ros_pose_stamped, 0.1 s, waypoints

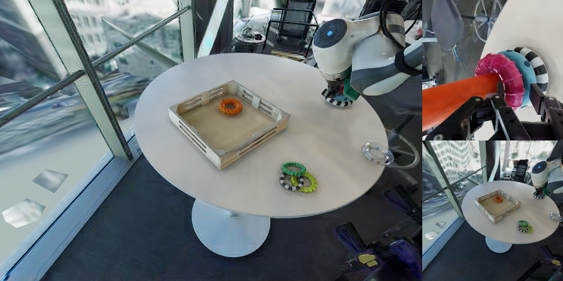R 628 -208 76, 8 -73 -68, -8 68 -73, 38. Camera 290 524 479, 60 -34 -73, -48 -88 1
pose: {position: {x: 0.6281, y: -0.2081, z: 0.0759}, orientation: {x: -0.052, y: 0.915, z: -0.399, w: 0.022}}
gripper: {position: 0.0381}

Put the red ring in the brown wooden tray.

pose: {position: {x: 0.6317, y: -0.2089, z: 0.0717}, orientation: {x: -0.051, y: 0.918, z: -0.394, w: 0.024}}
